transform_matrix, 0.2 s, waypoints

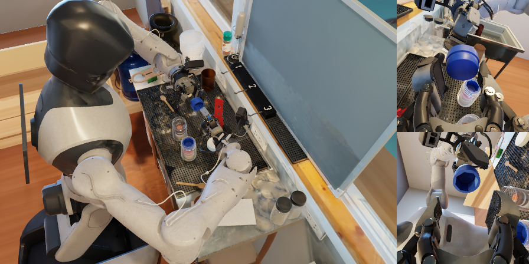R 393 -62 237, -8 100 0, 26 2 -97, 66. L 385 17 234, 10 -100 -2, -96 -10 27, 43. Camera 106 -749 1082, 22 58 -78, 93 -36 0
right matrix: 0.962 0.258 -0.083 0.393 0.080 0.021 0.997 -0.062 0.259 -0.966 0.000 0.237; gripper: 0.066
left matrix: 0.267 -0.959 0.097 0.385 0.008 -0.098 -0.995 0.017 0.964 0.267 -0.018 0.234; gripper: 0.043

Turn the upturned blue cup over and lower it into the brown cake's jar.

right matrix: 0.962 0.259 -0.084 0.393 0.081 0.021 0.997 -0.062 0.259 -0.966 0.000 0.237; gripper: 0.067
left matrix: 0.260 -0.962 0.089 0.386 0.017 -0.087 -0.996 0.014 0.965 0.261 -0.007 0.236; gripper: 0.000
